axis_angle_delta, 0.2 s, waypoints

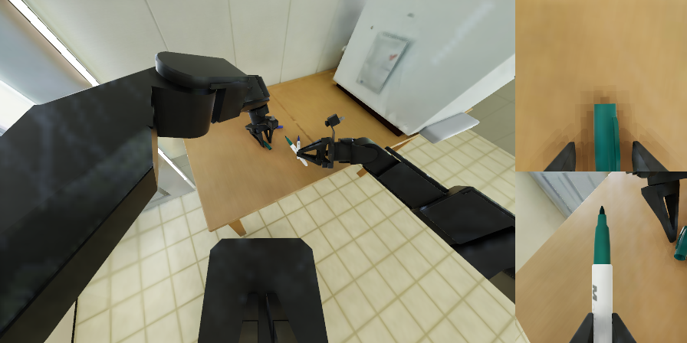R 499 -116 98, 18 93 -31, 82 -32 -48, 10. L 617 -13 14, -41 -31 -86, -58 81 -1, 33. Base. Camera 220 25 470, 50 -1 -87, -1 -100 0

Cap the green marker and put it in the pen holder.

right gripper: 0.0
left position: -0.1 0.2 -0.1; rotation: 0.82 0.32 0.48 0.9; gripper: 0.4
base: 0.0 0.0 0.1
